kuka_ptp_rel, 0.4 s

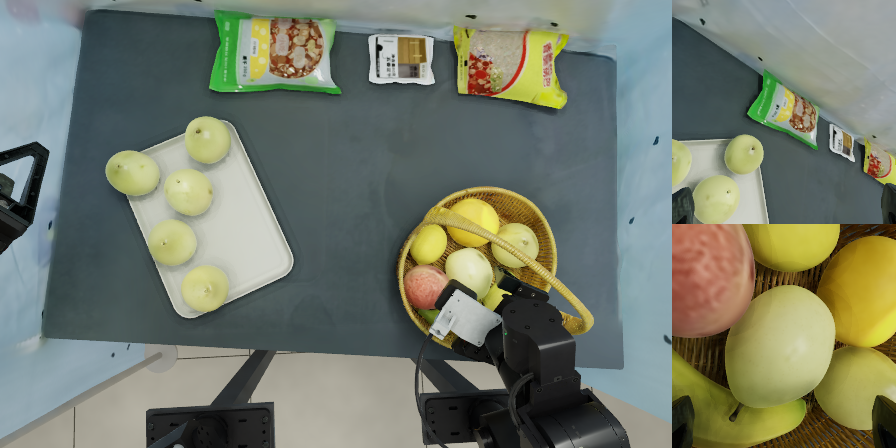R joints 12 45 31 -45 9 -53, 208 -211 100, 52 -5 -85, 76 -44 48, 88. L joints 30 81 87 -50 39 -15, 368 316 332, 80 -27 -53, 13 -79 60, 92. Camera 268 24 711, 10 -3 -99, -5 -100 2

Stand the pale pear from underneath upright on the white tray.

R: PTP_REL {A1 -0.03, A2 -0.12, A3 -0.20, A4 0.08, A5 0.00, A6 0.06}
R: GRIP(88.9)
L: GRIP(93.1)
